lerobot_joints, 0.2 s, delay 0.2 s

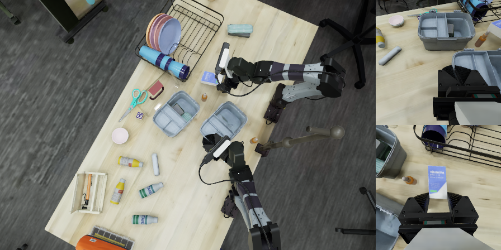R joints 9 67 36 -24 2 -2, 307 -206 81, 58 6 -82, 17 -98 4, 52. L joints -52 51 14 2 -28 -18, 242 81 91, 82 -27 -51, -32 -95 -1, 4. Camera 239 257 1244, 9 -16 -98, -90 -45 -1
{"right_j1.pos": 8.7, "right_j2.pos": 66.9, "right_j3.pos": 36.5, "right_j4.pos": -24.2, "right_j5.pos": 1.7, "right_j6.pos": -2.2, "right_grip.pos": 55, "left_j1.pos": -52.3, "left_j2.pos": 50.6, "left_j3.pos": 13.6, "left_j4.pos": 1.5, "left_j5.pos": -28.5, "left_j6.pos": -18.4, "left_grip.pos": 5}

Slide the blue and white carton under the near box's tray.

{"right_j1.pos": 16.5, "right_j2.pos": 65.3, "right_j3.pos": 66.0, "right_j4.pos": -70.3, "right_j5.pos": -0.8, "right_j6.pos": -23.3, "right_grip.pos": 11, "left_j1.pos": -52.1, "left_j2.pos": 50.6, "left_j3.pos": 14.1, "left_j4.pos": 0.9, "left_j5.pos": -28.7, "left_j6.pos": -18.3, "left_grip.pos": 0}
